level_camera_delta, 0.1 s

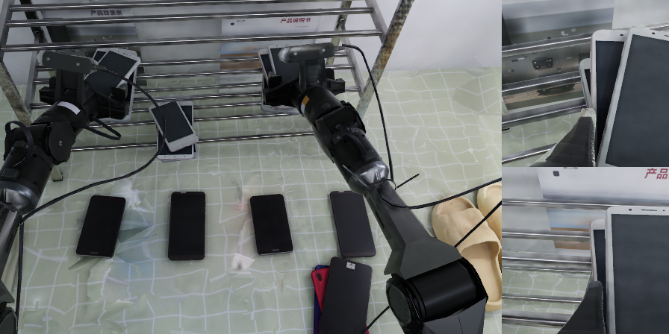R 114 634 603, -18 45 87, 98 -2 21, 66. L -226 638 566, 14 43 89, 99 2 -17, 77. Camera 903, 5 84 54, 100 -6 0

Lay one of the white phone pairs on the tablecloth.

R500503506500499500495 L497498482500501500484
